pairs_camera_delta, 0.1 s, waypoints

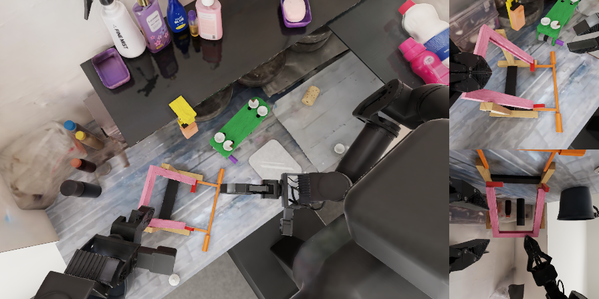R -3 118 770, -100 -2 4, -4 -22 -97, 51. L -209 170 714, 9 -20 98, -19 96 22, 0. Camera 950, 0 -22 -98

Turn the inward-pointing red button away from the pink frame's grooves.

R: position x=+0 y=+0 z=+0 rotation rx=+0.2 ry=-0.3 rz=-0.2 grip=+1 | L: position x=-9 y=-1 z=+5 rotation rx=+0.1 ry=-0.2 rz=-0.1
